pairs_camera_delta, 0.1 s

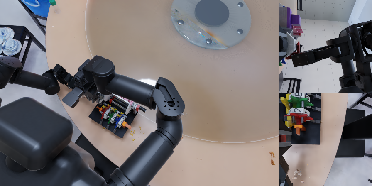R -228 28 827, -12 50 86, -86 -49 16, 14. L -254 -12 878, 83 40 -40, -52 82 -25, 26. Camera 1010, 0 -30 -95

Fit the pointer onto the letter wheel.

R: position x=+3 y=-4 z=+1 rotation rx=+0.4 ry=+0.3 rz=+0.3 grip=-14 | L: position x=+0 y=+0 z=+0 rotation rx=-0.1 ry=-0.1 rz=+0.1 grip=-26
